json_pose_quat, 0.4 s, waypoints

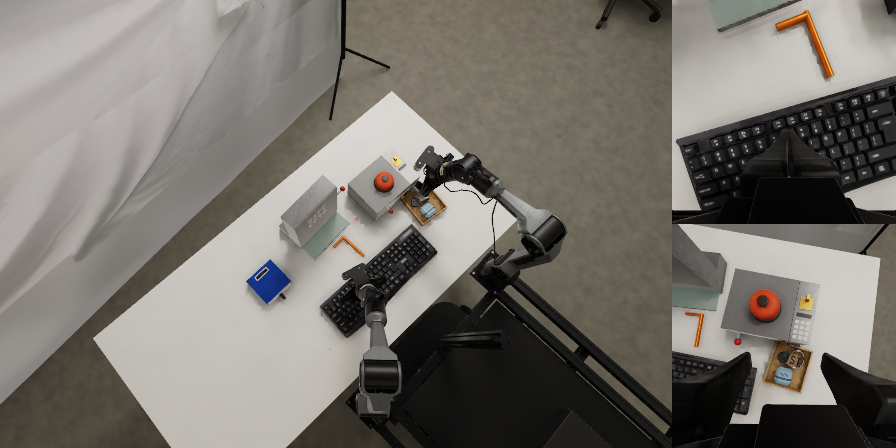R 378 -294 217, 41 6 -91, 16 -99 1, 82. L 283 76 49, 33 -10 -94, -30 -95 0, 0. Camera 189 252 1434, 21 -19 -96, -68 -73 -1
{"right": {"position": [0.378, -0.294, 0.217], "rotation": [0.013, -0.974, -0.078, -0.213], "gripper": 0.082}, "left": {"position": [0.283, 0.076, 0.049], "rotation": [0.025, 0.973, -0.150, 0.172], "gripper": 0.000}}

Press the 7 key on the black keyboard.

{"right": {"rotation": [0.013, -0.975, -0.074, -0.211], "gripper": 0.083}, "left": {"position": [0.284, 0.073, 0.046], "rotation": [0.028, 0.973, -0.149, 0.172]}}
